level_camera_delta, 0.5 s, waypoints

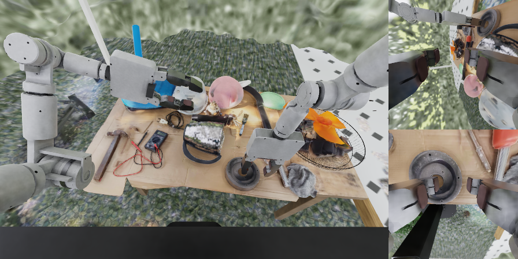R 274 714 318, 1 100 0, 99 -1 -16, 86. L 2 409 468, 94 34 0, -34 94 0, 79. Base. Head 0 52. Camera 1461, 0 79 62, 100 0 0

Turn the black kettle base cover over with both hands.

R500504495500500500501 L500500500500500500502 B500500500
